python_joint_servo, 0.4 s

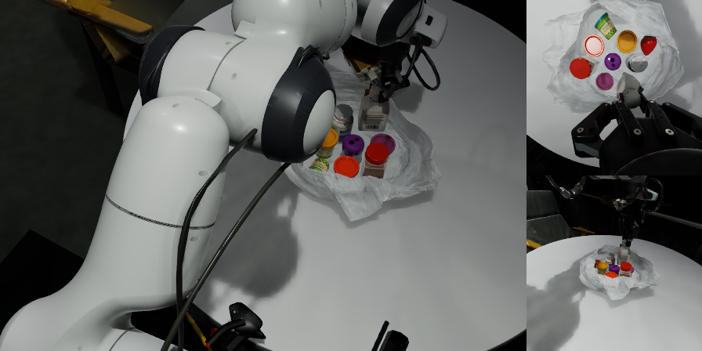R joints 6 46 -11 -79 8 125 34, 733 -29 154, 0 -1 -100, 64 76 -1, 32. Camera -90 -233 1101, 48 27 -83, 48 -87 0
arm.servo_j([0.110, 0.810, -0.195, -1.373, 0.133, 2.187, 0.585])
arm.gripper.move(0.032)

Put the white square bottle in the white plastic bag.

arm.servo_j([0.097, 0.874, -0.179, -1.361, 0.147, 2.258, 0.551])
arm.gripper.move(0.007)
